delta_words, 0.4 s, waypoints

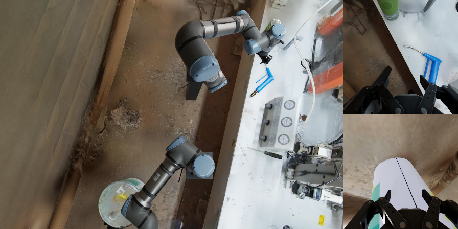R -403 1853 -392, 14 73 67, -84 -28 47, 88. L 506 1318 609, 0 100 0, 74 0 -68, 87. Camera 1435, 0 98 20, 100 0 0

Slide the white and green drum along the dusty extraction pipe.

R right 3 up 3 away 5 tipaway 0 L left 51 up 16 away 163 ccw 22 open 1
